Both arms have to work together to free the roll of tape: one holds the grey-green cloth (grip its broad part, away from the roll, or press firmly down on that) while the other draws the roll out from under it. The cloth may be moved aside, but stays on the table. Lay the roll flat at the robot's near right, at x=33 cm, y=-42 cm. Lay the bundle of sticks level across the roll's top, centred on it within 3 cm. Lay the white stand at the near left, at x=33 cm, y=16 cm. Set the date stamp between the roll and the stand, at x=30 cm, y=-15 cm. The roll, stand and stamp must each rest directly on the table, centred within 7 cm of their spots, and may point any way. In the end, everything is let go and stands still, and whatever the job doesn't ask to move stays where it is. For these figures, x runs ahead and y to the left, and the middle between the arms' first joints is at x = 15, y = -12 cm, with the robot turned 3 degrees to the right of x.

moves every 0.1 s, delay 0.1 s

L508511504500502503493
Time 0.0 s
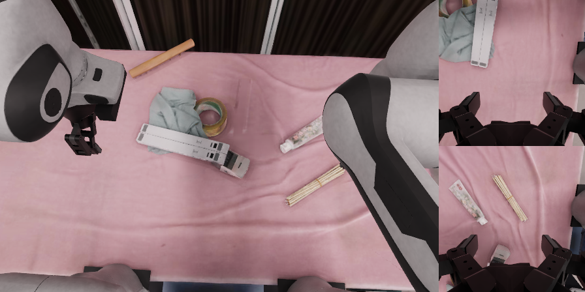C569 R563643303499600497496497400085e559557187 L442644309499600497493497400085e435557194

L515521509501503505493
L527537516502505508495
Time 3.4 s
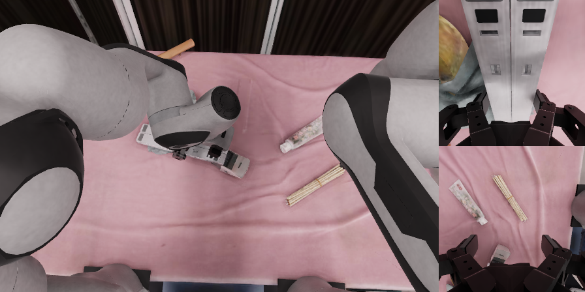C569 R563643303499600497496497400085e559557187 L473708329463592512470500405058e447559267

L500500500500500500460
L501484500500500500460
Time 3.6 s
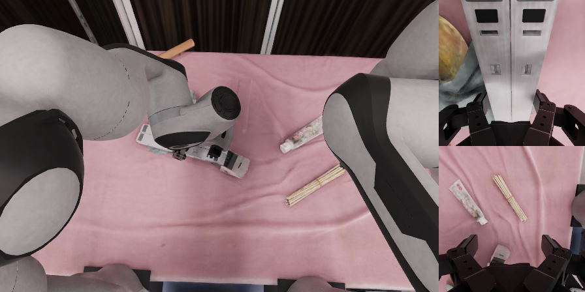C569 R563643303499600497496497400085e559557187 L473708329463592512470500405058e447559266

L501469500
L499464500
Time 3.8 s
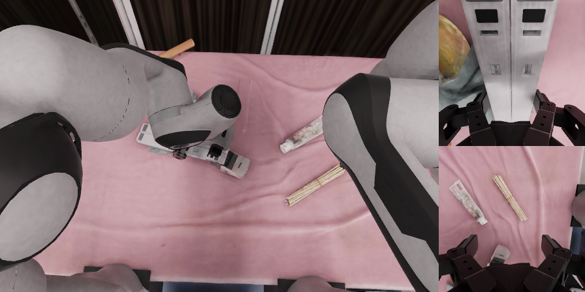C569 R563643303499600497496497400085e559557187 L474702330463592512470500405058e446557262

L498473498
L499491498
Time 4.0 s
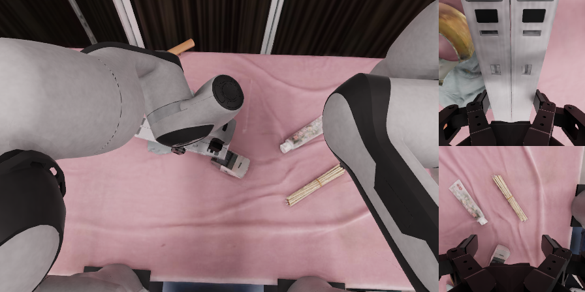C569 R563643303499600497496497400085e559557187 L473696329462592513470501405058e446555257

L500498500
hold
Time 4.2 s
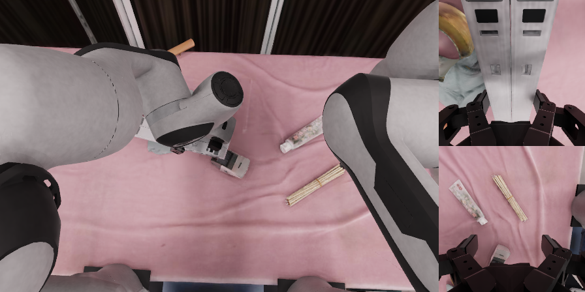C569 R563643303499600497496497400085e559557187 L473695329463592512470500405058e446554255

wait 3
R500500500500500500495 L491501490500494501490
R500500500500500500495 L483501479500488501490
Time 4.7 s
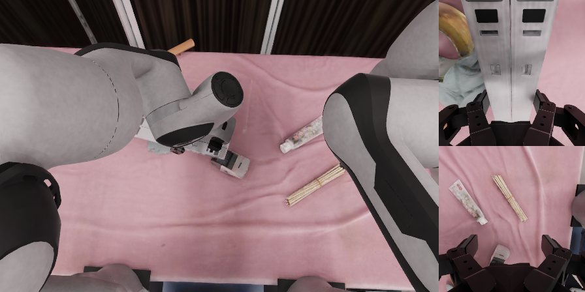C569 R563643303499600497496497400083e559557187 L472695328462592511474500404058e446554254

L471501464500482502490
L466500457501478503490
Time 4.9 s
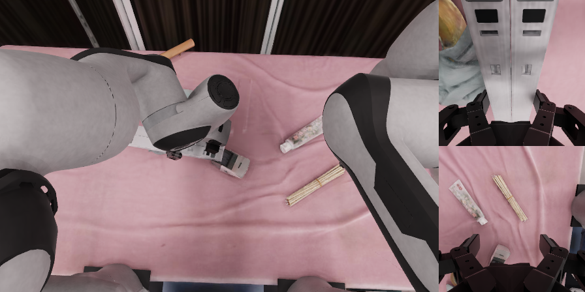C569 R563643303499600497496497400080e559557187 L467696321460591505487500401058e446553251

R490509502500502499500 L463501453500477504490
R481518504500504498500 L465501454500477503490
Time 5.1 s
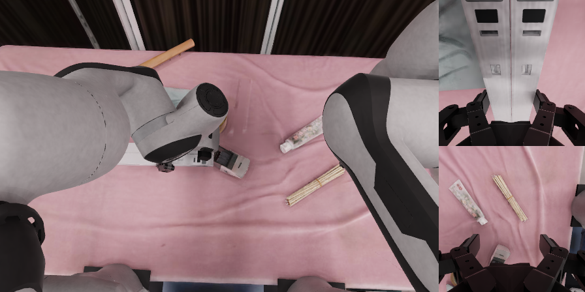C569 R562644303499600497495497400080e559557187 L460696314457590500500500400058e445552246

R466532508500506496500 L464501455500476503490
R460538510501508495500 L464501455500476503490
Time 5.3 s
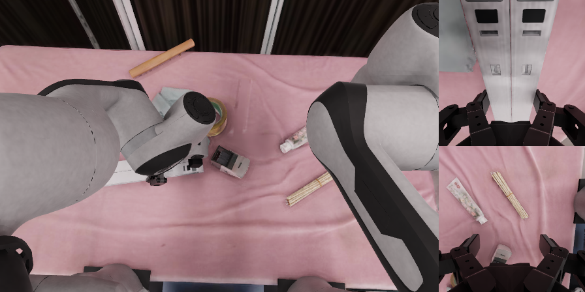C569 R556650304502600496490497401080e558555191 L451697301455589489523500403058e445550239

R456541511501509495500 L465502454499476503490
R456541511500509495500 L465502454499476502490
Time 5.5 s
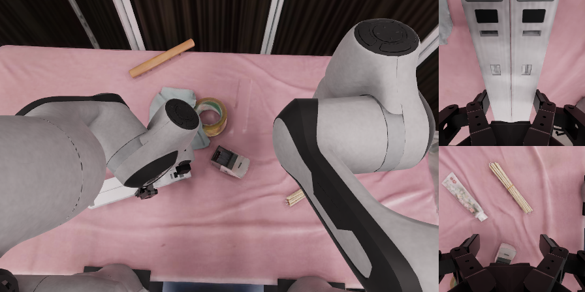C569 R546659306506600497483498401080e557553197 L444697292456588480540500408058e444550234

R457541512499509495500 L464508455499477502490
R456541512500509495500 L465514456499477502490
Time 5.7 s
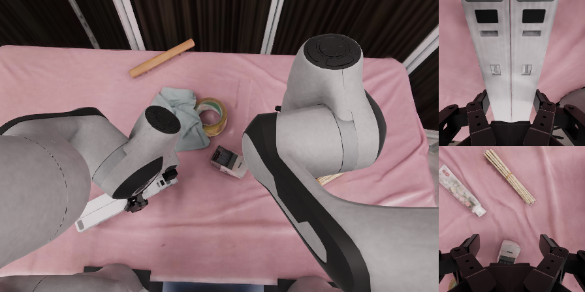C569 R537668308509599495476498403080e555551207 L436698282458586472556500417058e443550230

R457540512500509494500 L477524470499484501490
R458539512500509494500 L487530484500492500490
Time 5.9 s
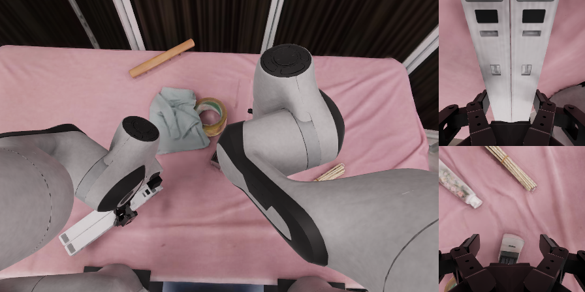C569 R530674309512599495471498404080e553550215 L431701275461586466565500424058e443550231

R461537512499508495500 L496526496500497501490
R465534512499507496500 L498517499
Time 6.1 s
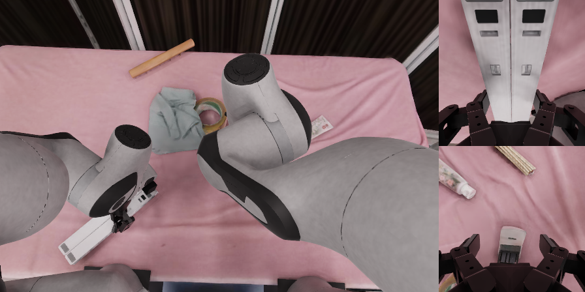C569 R519684312516599493464499407080e551551231 L429709272463585464569499428058e441550241

R476524509499505496500 L499507504
R483515507500503497500 L499505502
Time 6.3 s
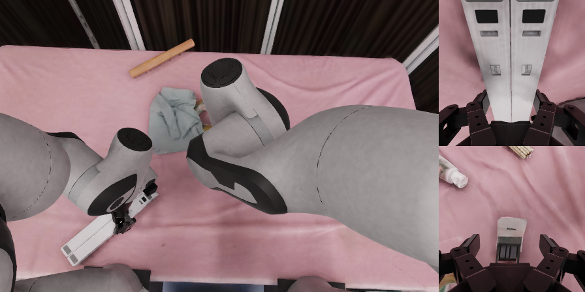C569 R513690313518598491460499408080e551552241 L429710273462585464569500427058e440551245

R494505503 L499505499
L500504500
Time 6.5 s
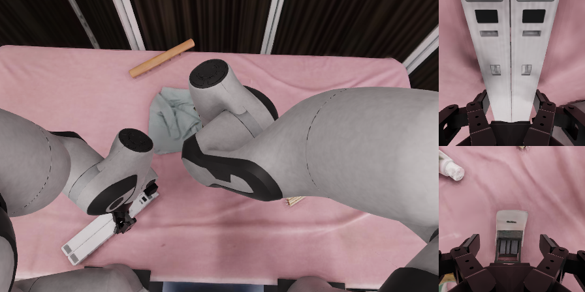C569 R512692314519598491459500409080e551553245 L429711273462585464569500428058e439551247

L500502501
hold
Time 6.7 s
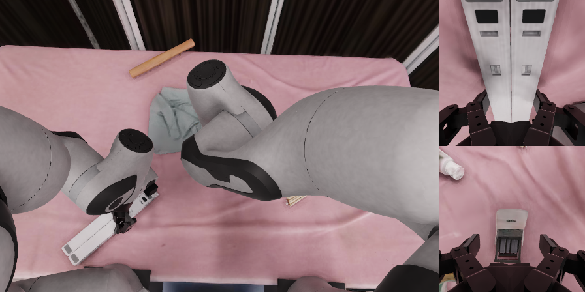C569 R511692314519598491459500409080e551553245 L429712273462585464569500428058e439551248

hold
hold
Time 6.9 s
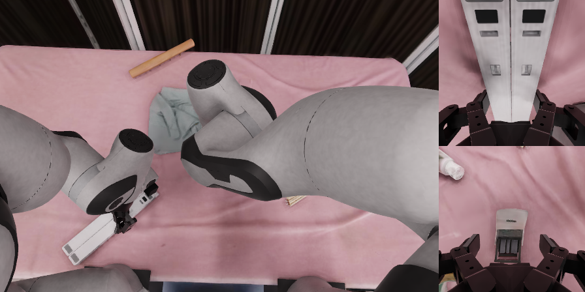C569 R512692314519598491459500409080e551553245 L429712273462585464569500427058e439551248

hold
R501514500500502500500 L500501500500500500518
R501528500500504500500 L500501499500500500518
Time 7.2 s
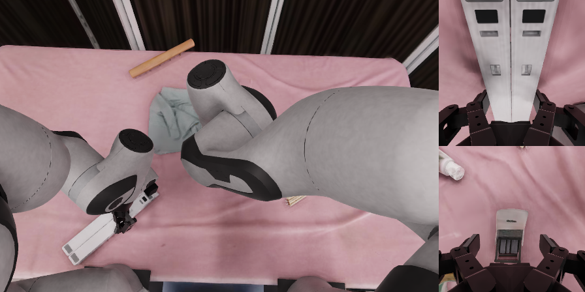C569 R512692314519598491458500409080e551554246 L429712273462585464569500427058e439552248

R501540501500503501500 L500500499500500500518
R500540502 L500500500500500499513
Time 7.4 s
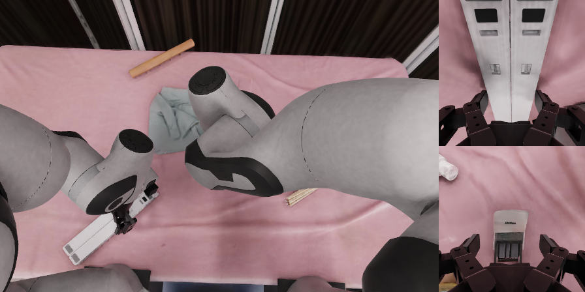C569 R512699314519598490456500410080e551555251 L429712273462585464569500428068e439552248

R499530503 L500489500
R498524502 L500478500
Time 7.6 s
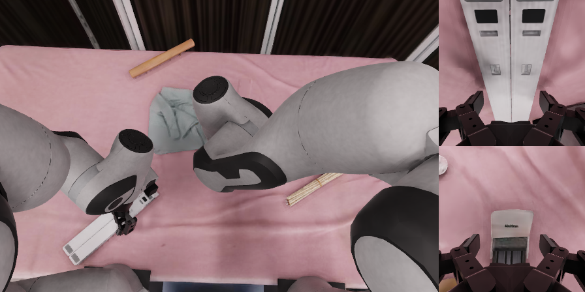C569 R512706314519598490455500411080e551558258 L429712273463585464569500428076e439551247

R499512502 L502468505
R500504501 L506467509
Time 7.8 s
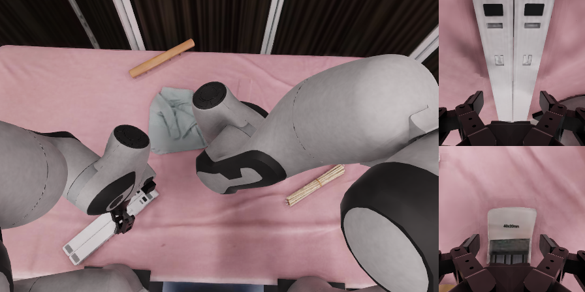C569 R512710314519598490455500411080e551560262 L428706274463586464569500428076e441550239

L507478511
L506487510
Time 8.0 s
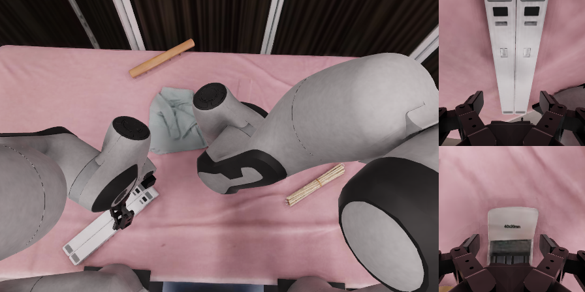C569 R512711314519598491455500410080e551561262 L430699277462586465569500427076e443549230

L503497504
hold
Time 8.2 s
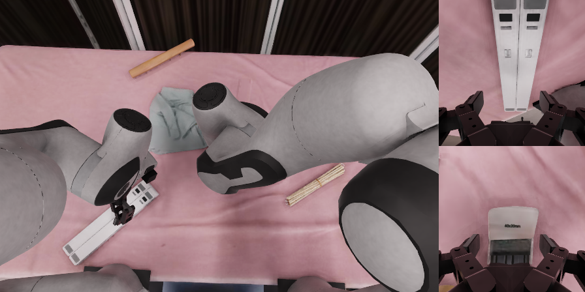C569 R512711314519598491455500410080e551561262 L431698278463586464569500428076e443549229

hold
hold
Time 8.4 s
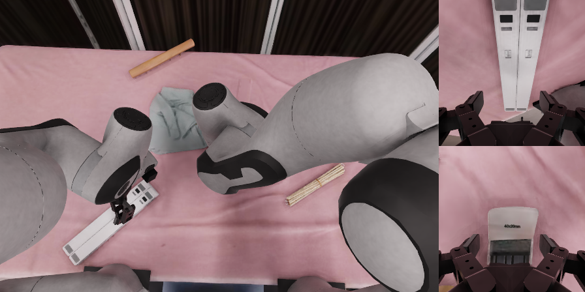C569 R512711314519598491455500410080e551561262 L430698278463586464569500428076e443549229

R500500500500501500460 L501500499500500500460
R500500500500501500460 L501500499500500500460
